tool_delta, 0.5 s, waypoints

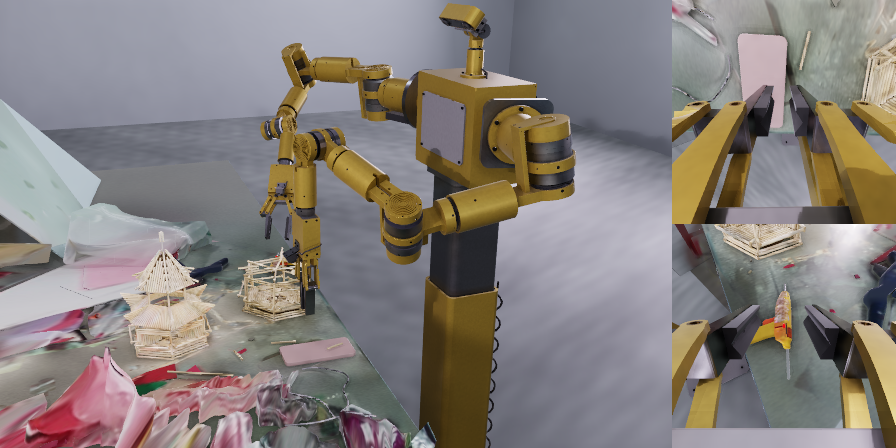R -173 780 2038, -7 74 -67, -99 0 10, 47. L -66 759 1532, 0 100 0, -34 0 94, 17. Camera 869, 0 34 94, 100 0 0

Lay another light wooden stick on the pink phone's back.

R500500500500500500501 L505523543501494511501
